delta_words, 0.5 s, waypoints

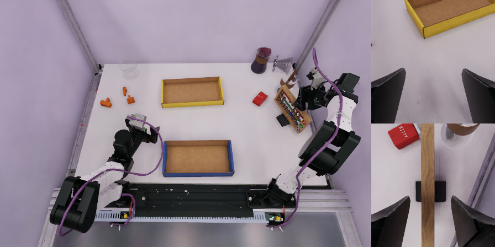R 491 805 562, -26 65 71, 94 1 34, 58. L -179 858 481, 39 14 91, 92 -1 -40, 82. Camera 966, -2 87 49, 100 2 0

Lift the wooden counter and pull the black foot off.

R left 2 down 23 away 1 tipnear 1 tipleft 1 open 1 L right 1 up 1 tipaway 0 close 1
